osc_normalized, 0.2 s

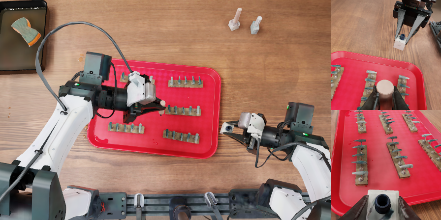R 198 -153 96, 35 82 -45, 93 -37 5, 27. L 249 45 181, -3 -91 -40, -99 -1 10, 13. Camera 20 34 891, 29 -1 -96, -3 -100 0

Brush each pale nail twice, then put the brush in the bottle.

[-0.011, -0.015, -0.009, 0.005, -0.022, -0.014, 1.00, -0.022, -0.099, 0.016, -0.006, 0.007, -0.057, 1.00]
